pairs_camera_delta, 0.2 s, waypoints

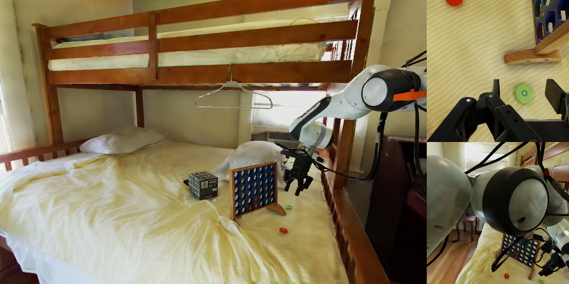R 366 234 974, -39 92 -7, -49 -14 86, 57. Camera 522, 2 -98 -21

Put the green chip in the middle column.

position x=-3 y=+21 z=+18 rotation rx=-4.4 ry=+4.6 rz=-0.8 grip=-1
